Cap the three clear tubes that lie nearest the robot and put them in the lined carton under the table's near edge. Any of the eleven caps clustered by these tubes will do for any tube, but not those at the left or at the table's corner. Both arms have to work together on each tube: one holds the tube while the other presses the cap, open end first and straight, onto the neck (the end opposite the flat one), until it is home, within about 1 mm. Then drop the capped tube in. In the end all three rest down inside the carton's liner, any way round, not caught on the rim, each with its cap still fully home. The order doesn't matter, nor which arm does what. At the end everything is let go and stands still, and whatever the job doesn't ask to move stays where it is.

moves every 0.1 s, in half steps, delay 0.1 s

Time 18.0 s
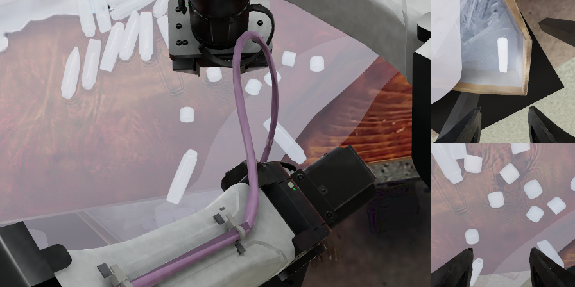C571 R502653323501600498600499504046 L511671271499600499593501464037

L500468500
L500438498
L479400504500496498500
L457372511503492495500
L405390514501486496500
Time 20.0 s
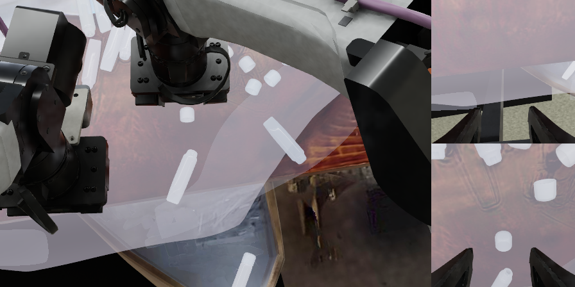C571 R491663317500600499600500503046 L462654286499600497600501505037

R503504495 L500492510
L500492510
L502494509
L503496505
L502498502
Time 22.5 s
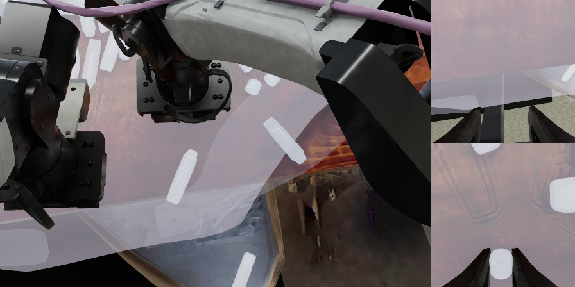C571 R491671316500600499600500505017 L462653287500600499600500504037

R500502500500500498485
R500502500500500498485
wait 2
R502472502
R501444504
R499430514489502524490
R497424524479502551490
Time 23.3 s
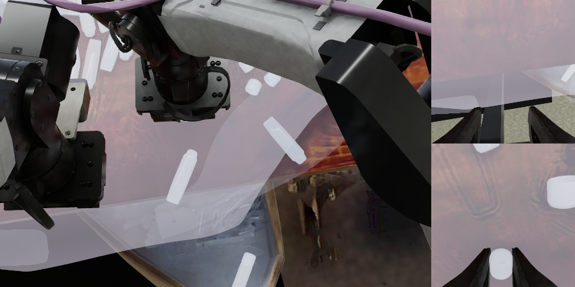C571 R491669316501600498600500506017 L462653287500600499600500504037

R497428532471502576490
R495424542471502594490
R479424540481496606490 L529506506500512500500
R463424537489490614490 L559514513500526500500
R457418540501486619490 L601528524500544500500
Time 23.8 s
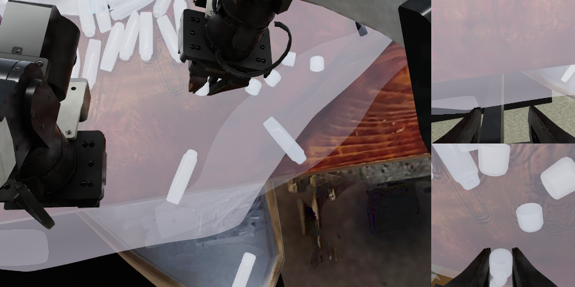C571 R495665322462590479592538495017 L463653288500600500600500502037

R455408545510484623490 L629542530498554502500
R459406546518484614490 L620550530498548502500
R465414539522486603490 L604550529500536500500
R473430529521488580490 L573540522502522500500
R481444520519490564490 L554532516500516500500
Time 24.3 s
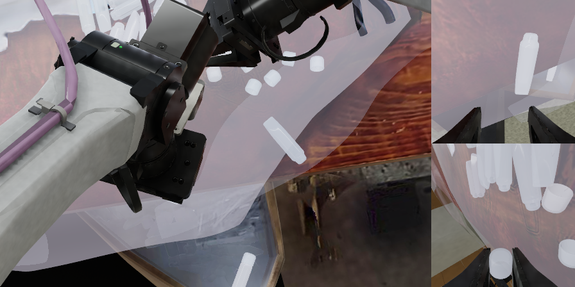C571 R491657329418553478555583498017 L485660293499600499596500471037

R486448515515490544490 L531522507500510500500
R493454513514494532490 L516516501
R496462507509496523490 L507514495
R498464508508498518490 L504514493
R501468506507498516490 L504514493495502503500
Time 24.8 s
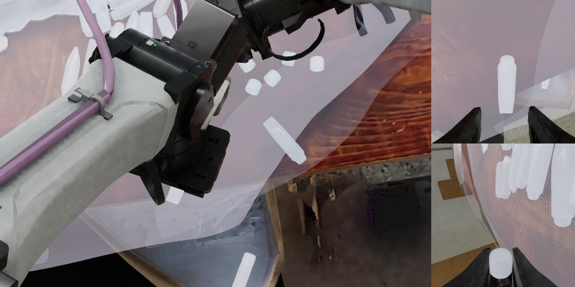C571 R489655331411539477540592504017 L490661295501600501594500467037

R503472505505498513490 L504514491495502503500
R503474505504498511490 L504512493495502503500
R503480503505500507490 L501508494
R500484500505500505490 L498504498
R500488500
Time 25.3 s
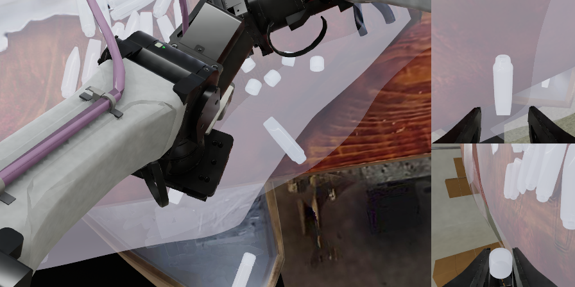C571 R489653331409535476535594504017 L491663295500600499594500466037

R499486504
R499484504
R499488504
R499494504
hold
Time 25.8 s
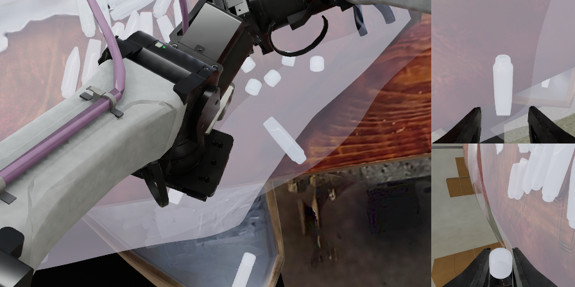C571 R489651331409534477533594507017 L491663295500600499594500466037

hold
hold
L500520500
L500538502
L498548500
L497548497
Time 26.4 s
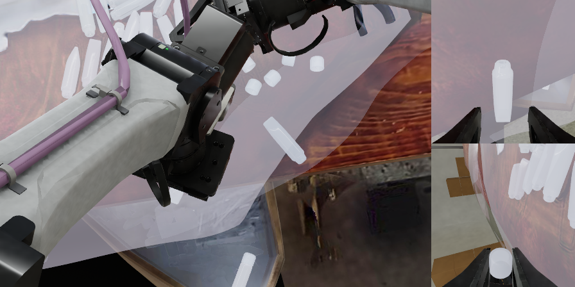C571 R489651331409534477533594507017 L491666295499600499594500466037

L500534502
L501522504
L499512504
L498508500
L497508497
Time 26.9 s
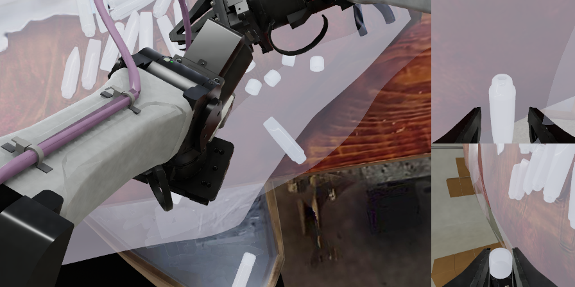C571 R489650331409534477533594507017 L491671295500600500594500466037

L495506495
L493506492
L495506495
L497502497
hold
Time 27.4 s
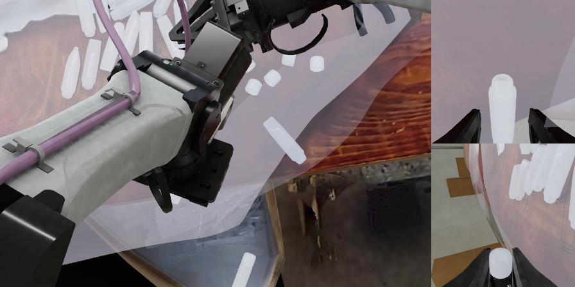C571 R489650331409534477533594507017 L491672295499600499594500466037

L498502498500502500463
L498502498500502500463
L497502497500502502484
L497502497500500502485
L497502497500500502485
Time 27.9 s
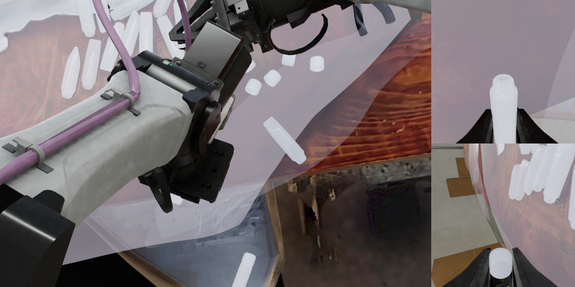C571 R489651331409534477533594507017 L491672295500600499594500466016

L497502497
L497502497
L494472499
L494442499
L489432502493484478490
L493424515492468453490
L491434521491452428490
L499446516490450416490
R514486483 L508454508494452407490
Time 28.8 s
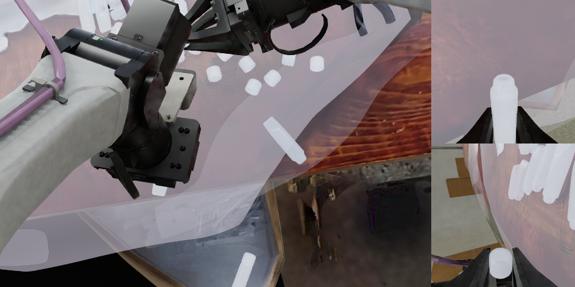C571 R489651331409534477533594507017 L485664296519598496597481485016

R528472465 L517452516501452400490
R479496456 L522444529514454397490
R420520454 L522438542523454395490
R404524452506498501490 L524436560526468420490
R417518449507498504490 L525436575525484444490
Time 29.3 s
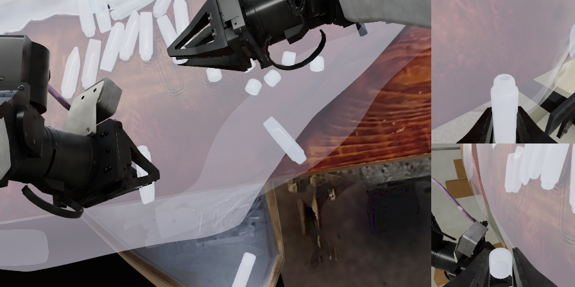C571 R483653324410535475535593505017 L482663294569572510569431522016

R460508467505504503490 L524442577524496466490
R483500482505506503490 L520456566517500477490
R493490494507506504490 L515464544512500484490
R494486499507504504490 L511466533509500488490
R495484497507500504490 L511468525508500490490
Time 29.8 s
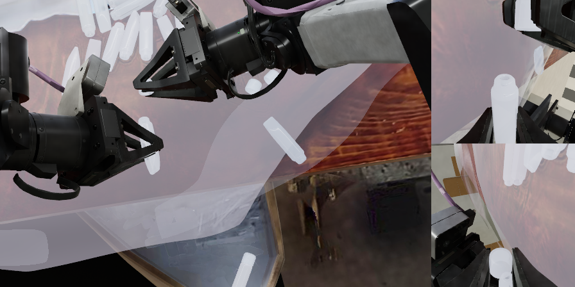C571 R478657319410536476536593503017 L483660302575564516561423519016

R495482495507500506490 L509470524508500490490
R495482493507498504490 L509470523508502490490
R495482493507498504490 L509470523510502490490
R495484493507498504490 L508476518508502492490
R497484495505498503490 L506486510505500495490
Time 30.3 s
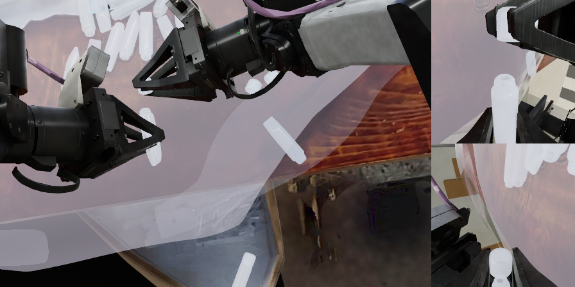C571 R478656319409535477535593504017 L484657304577561518558420517016

R498490498 L503492505
R500496500 L502496502
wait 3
R501504494
R503508488
R503508484
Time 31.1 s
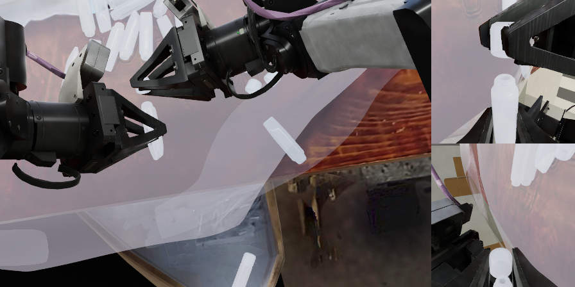C571 R478655318409535477535594505017 L485656305578559519557419516016

R501502484
R501498486
R502498482
R503500476
R502502472
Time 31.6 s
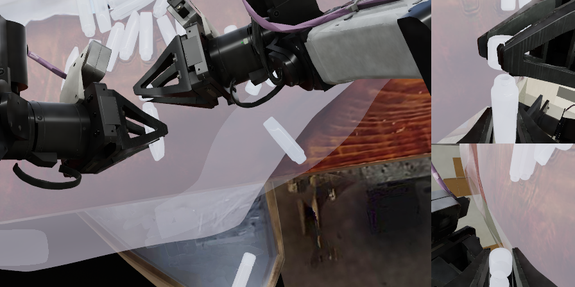C571 R479655316409535479534594508017 L485656305578559519557419516016

R505506466494500499490
R508506463494500499490
R507506469492500498490
R502506474492498500490 L497500505
R499504477490496500490 L494500509
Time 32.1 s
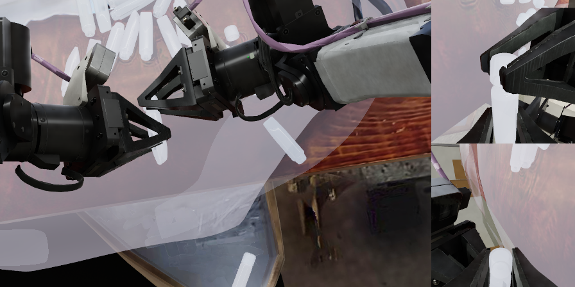C571 R480655313408536481534593509017 L486656304579559517557419517016

R499506477490494500490 L494502509
R497506477490494498490 L494500509
R499506477490494498490 L494500509
R499504477490494498490 L494500509
R499506477490494500490 L494500509
R499504477492494500490 L496500509
R500504480492494500490 L496500509
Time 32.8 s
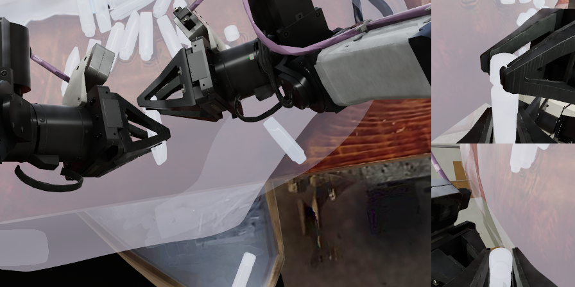C571 R480655313408535482534593508017 L486656303579559517557419517016

R498504489492494500490 L496500509
R497504497494494501490 L496500509
R495504503494494501490 L496500509
R494504509494494501490 L498500510
R494504507496494501490 L498500508
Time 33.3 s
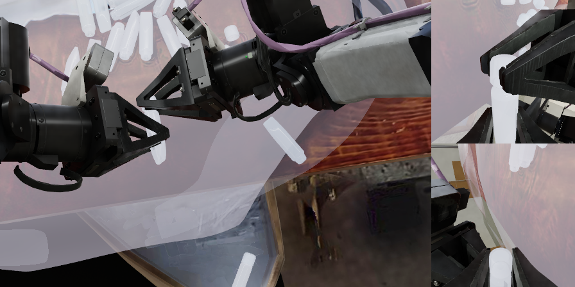C571 R480655313409536481536593507017 L485656304579559518557419516016

R497506503497494503490
R498506502497494503490
R500506502497494503490
R500506502497494503490
R500506502497496503490
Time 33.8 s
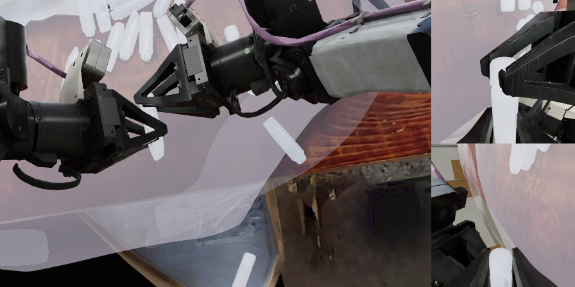C571 R479655314409536480536593507017 L485656305578560519558420515016

R500504502 L504498499
L505498497
L505496497
R501502504 L504496499
R501502504 L504496499
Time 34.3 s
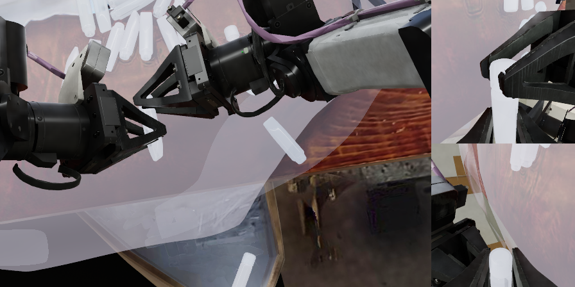C571 R479655313409535477534594506017 L484656305577560519558420516016

R501502504 L504496499
R501502504 L504496499
R501502504 L504496499
R501502504 L504496499
R501502504 L502496498
R503502495 L502498498
R505502487
R507502479 L502498498
R508502473
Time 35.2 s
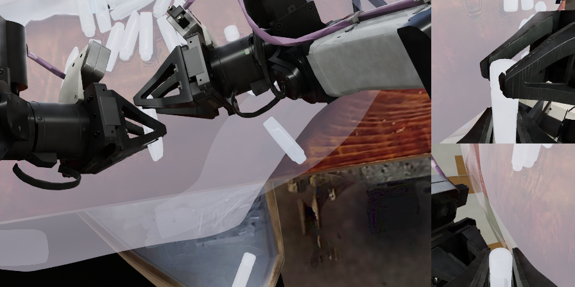C571 R479655313409533477533594507017 L485656305577560519558420516016

R508502475 L502496502
R504500480 L501496506
R501500484 L498498510
R501500484 L498498510
R501500484 L498498510
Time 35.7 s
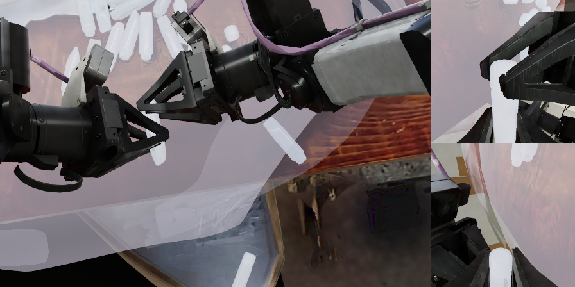C571 R480655312408533478532594506017 L485656303578560517557420518016

R501502484 L498498510
R501502484 L498498510
R500502484 L496500507
R500504484 L496500507
R500504484 L496500507
R500504484 L496500507
R500504484 L496500507
R497504493 L496500507
R495504503 L496500507
R494504509 L496500507
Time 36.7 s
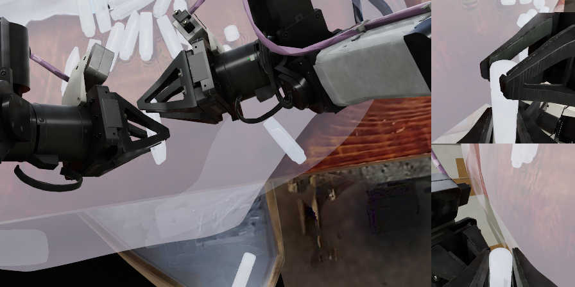C571 R480655312408534479533594506017 L486656304579559517557419517016

R493504513 L497500505
R494506509
R497506505
R498508502 L501502494
R498508502 L501502494
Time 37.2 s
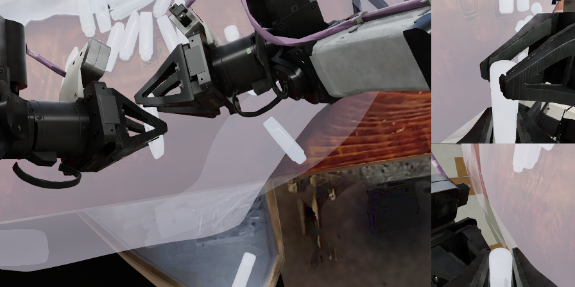C571 R479655314408534479533594507017 L485656305578559519557419515016

R498508502 L501502494
R498506502 L501502496
R498506502 L501502496
R500506502 L499502496
R500506502 L501502496
R500506502 L501500496
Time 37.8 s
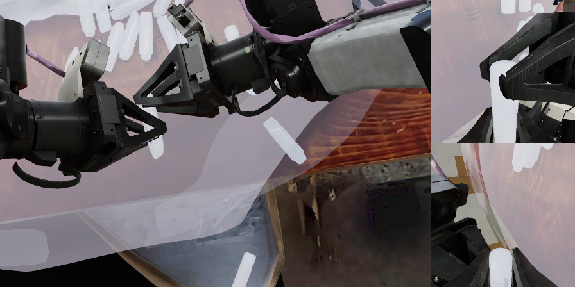C571 R479655314409534477533594506017 L485656305578560519557420516016

R500504502 L501500496
R500504502
R500504502
R500504502
R501504504
R501504504
R501504504
R499504504500502498521
R499504504500502498521
R501502504502502498517
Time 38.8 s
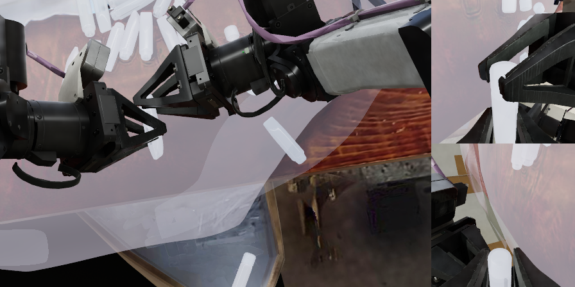C571 R479657312410535476535594504036 L485655306578559520558419514016

R502490511505502503500 L501508488494500499490
R502490511 L501508488494500499490
R502490511 L503508488
R502490511 L503508488494502499490
R502492511 L503508488494500499490
R529482517 L501508488494500499490
R555472522 L501506488494500499490
R581468530506504481500 L519504467489508512490
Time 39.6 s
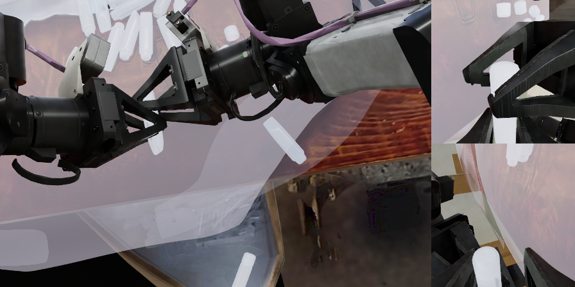C571 R480656313409535476535594505037 L485655306578559520557419514016

R599468536509506459500 L536500447482516525490
R594476531511506433500 L557500418483528548490
R592484520511504414500 L564498405488534565490
R581508505509502402500 L557504406497536581490
R578526499509500393500 L546516412505534591490
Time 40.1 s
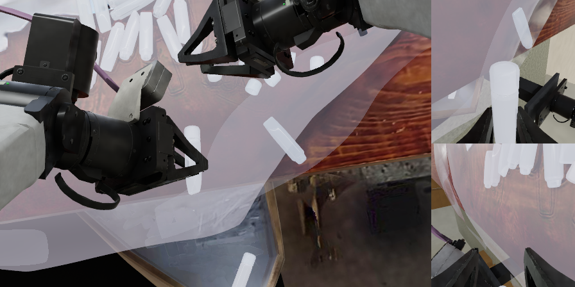C571 R495650325422562488561579510037 L498654292569572500572431503016

R561538493512494390500 L534526419511532599490
R548544494514488390500 L526526426517532602490
R542552497512488398500 L512540445521524593490
R546552498510492408500 L498560461524518585490
R548536498508496428500 L475574482525506565490
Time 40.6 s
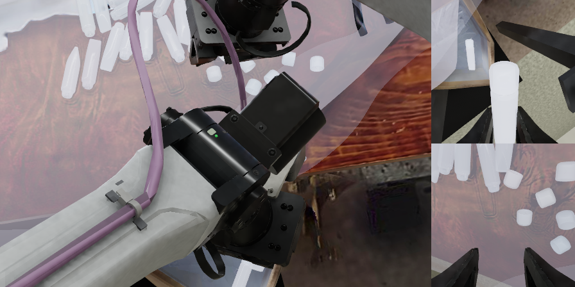C571 R499656327472596495593529522037 L515658272525596488591472468016

R541520501508500446500 L467572503525500546490
R533506499506502464500 L471552520524494530490
R523502497503504478500 L475542521520494521490
R513500495499504487500 L481524522517494516490
R507500495498504491500 L484512517516494512490
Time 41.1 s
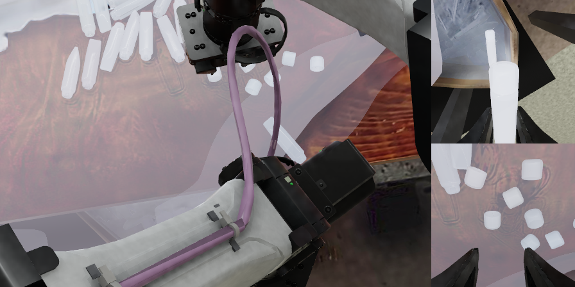C571 R504659328497600500597503526037 L513670269504600493592493462016

R503500495497504493500 L484506517514494511490
R503500495497502495500 L481506512512494511490
R501502494 L481504512510494512490
R501502496 L479504510510494512490
L481502510508496510490
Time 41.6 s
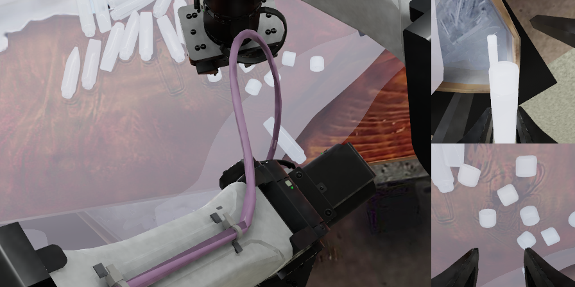C571 R504659327500600499597500525037 L513671270504600496593495463016

L484502507506498510490
L487502503503498507490
L492500500
hold
hold
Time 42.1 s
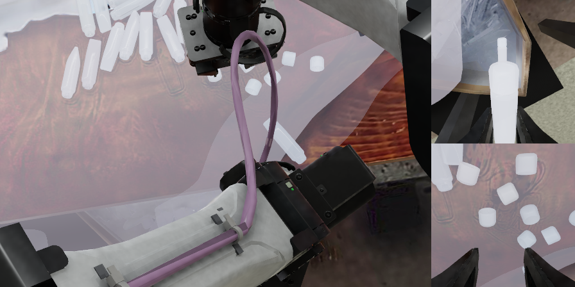C571 R504659327500600498597500524037 L511671271499600500593500464016

hold
hold
hold
L502500498500500500523
L502500498500500500523
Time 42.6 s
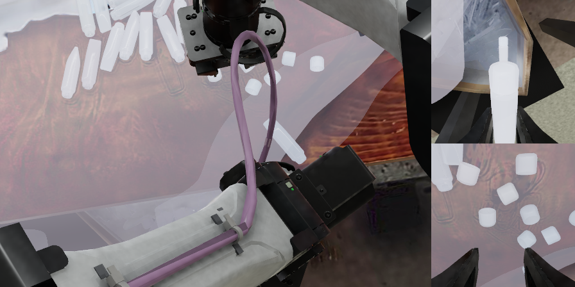C571 R504659327500600498597500524037 L511671271499600500593501464018

L502500500500500500519
hold
hold
hold
hold
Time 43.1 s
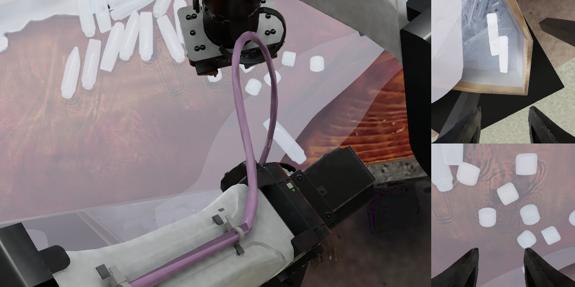C571 R504659327500600498597500524037 L511671271499600499593501464038

hold
L502468500500500498511
L502436500500500498511
R491504502 L477400509500488498506
R485512503 L455372519503476495500
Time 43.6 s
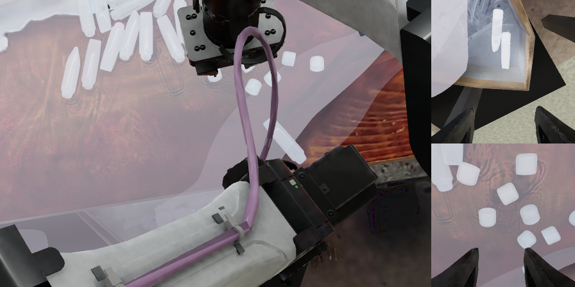C571 R504659327500600498597500524037 L511666271498600499593501464048

R481518504 L404392526501456496500
R479522504 L364426532498440502500
R481518504 L344456531495432503500
R485512505 L341470526493430505500
R491506502 L377478537496422501500
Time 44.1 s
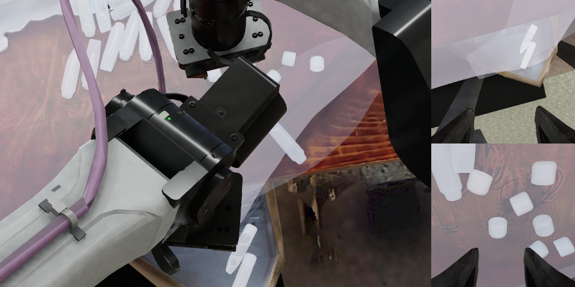C571 R501663328501600498597500526037 L487650280500600500600500504048

R496502501 L413484551498414500500
L446504562500418500500
L461516575502424498500
L471522567504440499500
L479518557507454497500
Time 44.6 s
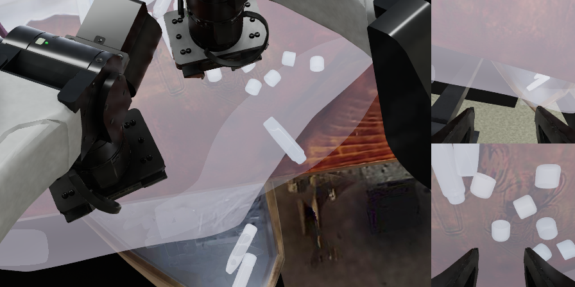C571 R500663328500600498597500525037 L473652289498600495588504548048

L491506541511472496500
L497496530511484496500
L501492523509492496500
L500492516507494497500
L500492516507496497500
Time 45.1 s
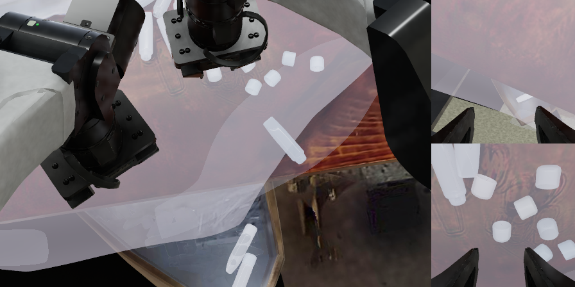C571 R500663328500600499597500524037 L472654293499600497580503560048

L500492516507496497500
L499492514505498497500
L500494508
L501498504
hold
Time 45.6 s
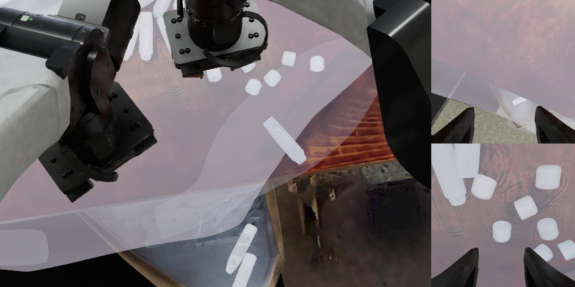C571 R500663328500600499597500524037 L471653295499600499579501562048

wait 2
R500520498
R501538496
R503550495
R503552495
R502536498
R500522502
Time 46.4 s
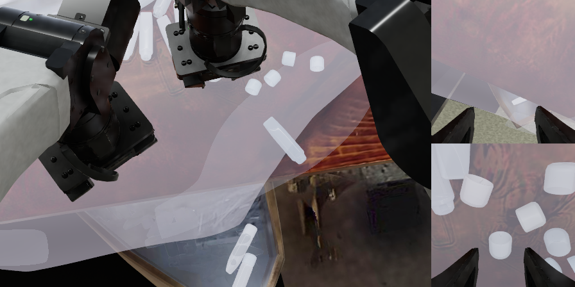C571 R501670327501600498597500525037 L471653295500600499579501562048

R498512502
R500508498
R503508495
R506508493
R506508493
